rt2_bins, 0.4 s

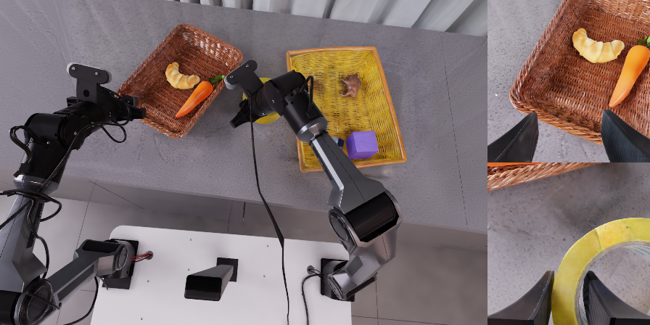R 385 -22 120, 31 29 -91, 71 -70 2, 22. L 341 269 189, 70 -5 -72, -8 -100 0, 49. Camera 20 -30 771, 32 2 -95, 9 -100 1

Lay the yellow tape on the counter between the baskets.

0 129 128 127 128 128 128 255 128 128 128 128 128 128 131
